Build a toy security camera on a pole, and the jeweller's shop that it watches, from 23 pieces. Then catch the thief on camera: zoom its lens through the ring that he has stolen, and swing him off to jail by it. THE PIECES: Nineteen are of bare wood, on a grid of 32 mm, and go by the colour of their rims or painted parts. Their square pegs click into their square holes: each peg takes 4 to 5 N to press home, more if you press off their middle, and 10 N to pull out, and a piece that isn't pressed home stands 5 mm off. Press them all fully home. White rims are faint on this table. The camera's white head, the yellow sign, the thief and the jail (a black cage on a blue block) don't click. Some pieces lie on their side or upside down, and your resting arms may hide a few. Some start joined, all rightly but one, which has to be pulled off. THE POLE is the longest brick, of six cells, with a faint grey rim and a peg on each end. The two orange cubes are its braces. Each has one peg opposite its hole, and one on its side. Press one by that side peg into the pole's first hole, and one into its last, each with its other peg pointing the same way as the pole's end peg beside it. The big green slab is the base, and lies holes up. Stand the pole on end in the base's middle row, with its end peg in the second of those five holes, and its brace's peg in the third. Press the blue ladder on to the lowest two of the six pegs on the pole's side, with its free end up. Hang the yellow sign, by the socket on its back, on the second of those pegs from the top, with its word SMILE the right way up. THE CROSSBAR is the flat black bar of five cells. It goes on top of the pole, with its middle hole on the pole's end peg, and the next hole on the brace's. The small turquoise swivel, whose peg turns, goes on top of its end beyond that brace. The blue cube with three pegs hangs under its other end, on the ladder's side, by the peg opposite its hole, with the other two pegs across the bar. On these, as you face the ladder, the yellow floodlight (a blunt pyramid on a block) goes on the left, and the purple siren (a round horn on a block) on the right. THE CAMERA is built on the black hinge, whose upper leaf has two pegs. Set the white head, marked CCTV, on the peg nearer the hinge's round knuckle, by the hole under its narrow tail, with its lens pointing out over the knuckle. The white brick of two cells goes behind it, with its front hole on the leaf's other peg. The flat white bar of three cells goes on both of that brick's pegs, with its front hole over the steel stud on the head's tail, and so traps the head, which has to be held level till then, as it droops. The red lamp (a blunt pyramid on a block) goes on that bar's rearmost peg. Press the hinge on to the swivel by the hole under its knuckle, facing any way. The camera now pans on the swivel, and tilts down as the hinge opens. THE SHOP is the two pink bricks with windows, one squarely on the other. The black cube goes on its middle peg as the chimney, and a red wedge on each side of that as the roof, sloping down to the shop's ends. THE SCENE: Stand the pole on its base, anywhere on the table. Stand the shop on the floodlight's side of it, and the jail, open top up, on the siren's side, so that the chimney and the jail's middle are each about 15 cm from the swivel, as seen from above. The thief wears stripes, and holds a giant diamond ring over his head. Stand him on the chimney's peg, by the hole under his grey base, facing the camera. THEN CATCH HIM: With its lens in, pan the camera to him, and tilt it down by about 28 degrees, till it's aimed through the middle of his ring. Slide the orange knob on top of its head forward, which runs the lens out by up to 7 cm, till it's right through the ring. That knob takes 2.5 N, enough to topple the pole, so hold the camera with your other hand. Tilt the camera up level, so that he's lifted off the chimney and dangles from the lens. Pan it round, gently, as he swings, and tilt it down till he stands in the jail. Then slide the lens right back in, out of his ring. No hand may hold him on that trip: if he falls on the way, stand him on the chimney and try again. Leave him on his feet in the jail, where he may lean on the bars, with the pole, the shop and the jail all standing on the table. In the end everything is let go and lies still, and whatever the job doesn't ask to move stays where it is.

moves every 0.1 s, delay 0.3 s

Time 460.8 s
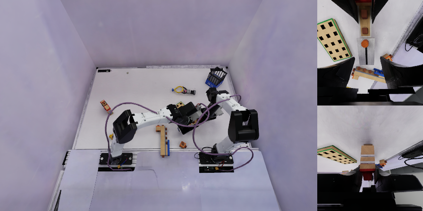C559 R560722349478597487537496407031 L537718339544588517539498408082

L499476500502500496500
L500476501502500495500
L501476501502499495500
L501476501502500495500
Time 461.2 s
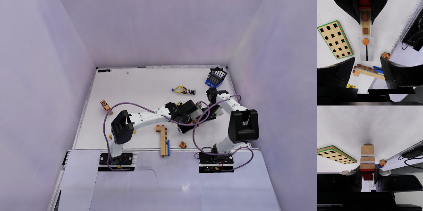C559 R560722349478597487537496407031 L536712339545587518539498408082

L501476501502500495500
L501476501502500495500
L501476501502500495500
L501476501502500495500
L501477502502500495500
L502480502502500496500
L502489502501499497500
L500498501
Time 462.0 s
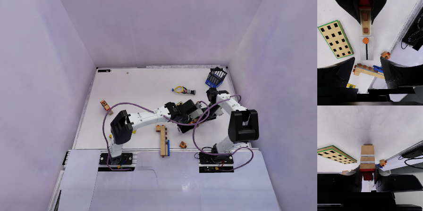C559 R560722349477597487537496407031 L536710339546587518539498408082

L499503501
L499503501
L499503501
L499503501
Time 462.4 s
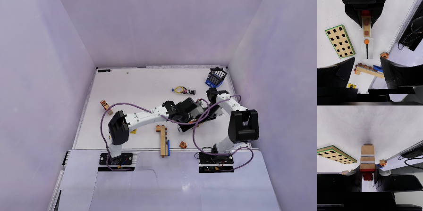C559 R560722349477597487537496407031 L537705339550585520539499408082

L499503501
L499503501
L499503500
L499503501
L499503500
L499503500
L489500510500497501500
L480498519500494501500
L469496527500490500500
L461494529500488500500
L462496523500490501500
R501492500 L464497521500490501500
R501484501 L462501519500490501500
R501477502 L460505519499489502500
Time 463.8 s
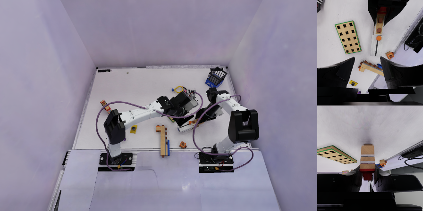C559 R560722349477597487537496407031 L529703348548584525548499412082

R503465505501503499490 L457504520499489502500
R505454506500507500490 L458501520500488501500
R504452504500508501490 L462503515500490502500
R509461504498514502490 L461504512500490502500
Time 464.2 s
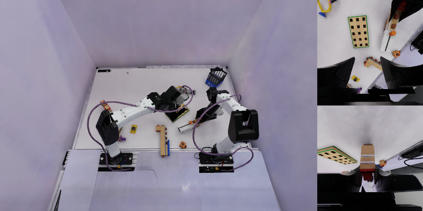C559 R561721350479597488537496407031 L517700356546583531558499418082

R512473504497519502490 L460504512499489502500
R510481502496518502490 L467507508499491502500
R511484507498520502490 L466507509499491502500
R513484511499522503490 L466508507499491502500
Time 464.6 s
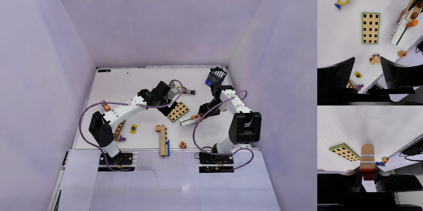C559 R564713354480598492529498404031 L506698362543582537567499425082

R519484514500526503490 L464509506498490502500
R522484517501529503490 L463508506499490502500
R522484518502529503490 L468507504499491502500
R521484519503528503490 L472509501498492502500
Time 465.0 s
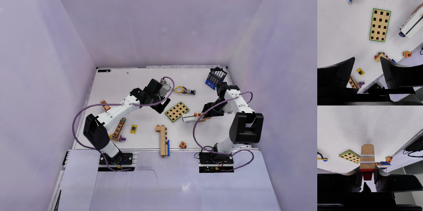C559 R570713356479598494509495401031 L495697365539582542574499433082

R523484519503528503490 L478510500498494502500
R525484519504528503490 L481512499498495502500
R526484518504528503490 L487512498497497503500
R526484518505528503490 L492511498498498502500
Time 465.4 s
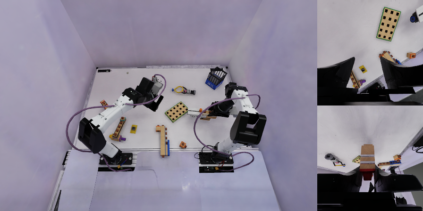C559 R580713359479598498481494402031 L486695368536581546580499440082

R524484516505527504490 L496510498498499502500
R523484515505525504490 L497511498498499502500
R521487514505523504490 L497511498498499502500
R519491513505521504490 L497511498498499502500
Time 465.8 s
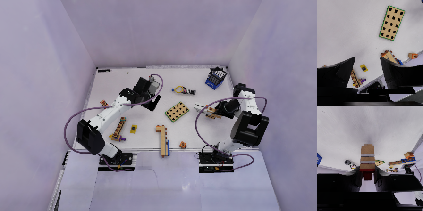C559 R590713362480598504455494411031 L483696368534581547581499442082

R512501512505516504490 L497511498498499502500
R505509510504511504490 L497510498498499502500
R499511508504506504490 L497509498
R497510509504504504490 L499505500
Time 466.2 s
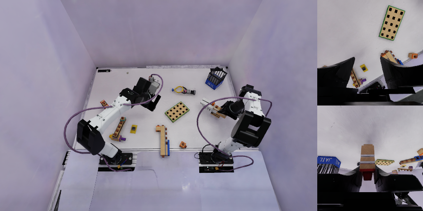C559 R599713364482598510436496423031 L483696368534582547581500442082

R497508510504503504490 L499504500
R496507509504502504490 L499504500
R496505508503502505490 L500504500
R495504507503501505490 L500504500
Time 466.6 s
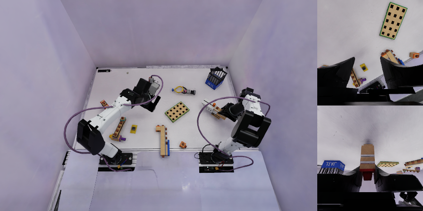C559 R600718364483598511431497427031 L482697367533582546582500442082

R495503507502501505490 L500503500
R494504506502501505490 L500504500
R493502506502501505490 L500503500
R493505505501501505490 L500504500
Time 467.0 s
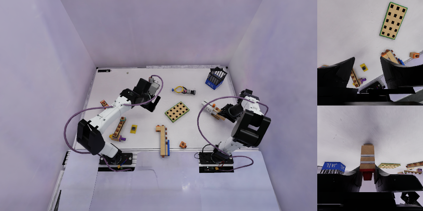C559 R601721364484598513431498428031 L482697367533582546582500442082

R493507505501500505490 L500503500
R494507505501500504490 L500503500
R494507505501500504490 L500503500
R493506505500500503490 L500503500
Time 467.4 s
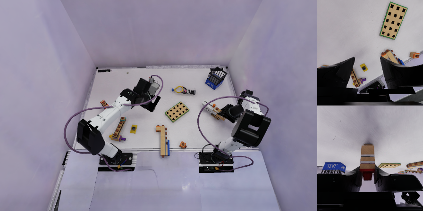C559 R601722364483598513430497428031 L482698367533583546582500442082

R493506505 L500503500
R493506505 L500503500
R493506505 L500503500
R493506505 L500502501
